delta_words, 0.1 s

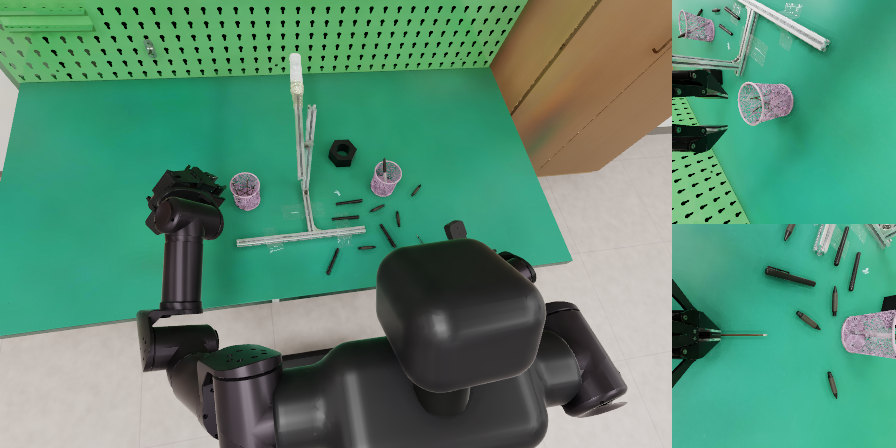R 446 1136 439, -29 82 50, 87 0 50, 1. L -217 949 540, 30 79 54, -75 -16 64, 29. Camera 1154, 10 90 42, 99 -11 0

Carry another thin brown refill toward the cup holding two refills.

R up 6 near 2 tipaway 0 close 1 L right 0 tipaway 0 open 1
